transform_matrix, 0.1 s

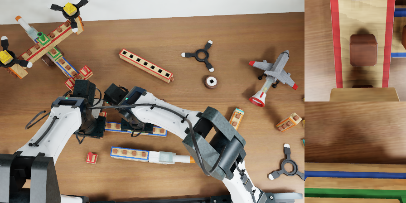R 269 66 39, 1 1 -100, -15 -99 -1, 63. L 255 214 60, 1 -1 -100, -15 -99 0, 31. Camera 30 27 893, 36 -1 -93, -5 -100 -1
right matrix: 0.989 -0.147 0.007 0.269 -0.147 -0.989 0.007 0.066 0.006 -0.008 -1.000 0.039; gripper: 0.063
left matrix: 0.989 -0.149 0.012 0.255 -0.149 -0.989 -0.007 0.214 0.013 0.005 -1.000 0.060; gripper: 0.031

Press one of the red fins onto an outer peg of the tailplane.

right matrix: 0.989 -0.145 -0.030 0.262 -0.146 -0.989 -0.035 0.059 -0.024 0.039 -0.999 0.022; gripper: 0.022
left matrix: 0.988 -0.149 -0.035 0.252 -0.149 -0.989 -0.003 0.215 -0.034 0.008 -0.999 0.050; gripper: 0.000
